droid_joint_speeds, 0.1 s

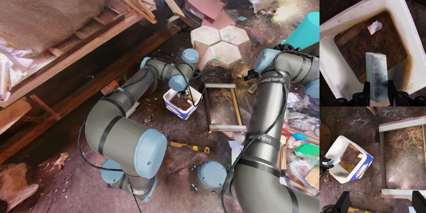R joints -111 -76 -95 -93 113 -16, 377 -398 412, 26 31 -91, -2 -94 -33, 87. L joints -113 -99 -100 -71 91 42, 444 -97 188, 0 0 -100, -91 -42 0, 27. Camera -106 18 1016, 49 1 -87, 4 -100 1

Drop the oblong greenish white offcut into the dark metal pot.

[0.00, 0.00, 0.00, 0.00, 0.00, 0.00, 0.00, 0.30, 0.02, 0.22, -0.23, 0.00, 0.29, 0.99]
